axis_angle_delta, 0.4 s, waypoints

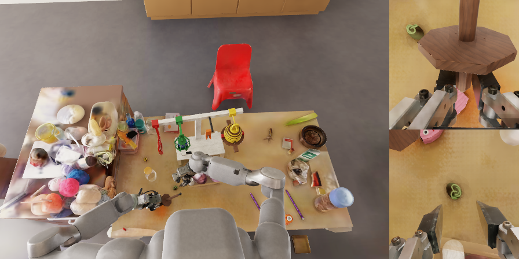R 386 101 88, -10 39 -91, 91 40 7, 41. L 284 184 69, 15 -58 -80, -98 -18 -5, 17. Camera 32 10 1451, 46 -1 -89, -4 -100 -1

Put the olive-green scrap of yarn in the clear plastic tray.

right position: -0.5 0.6 -1.9; rotation: 0.00 -0.17 -0.98 1.6; gripper: 4.2
left position: 0.0 0.0 0.0; rotation: -0.18 0.83 0.53 0.3; gripper: 0.0
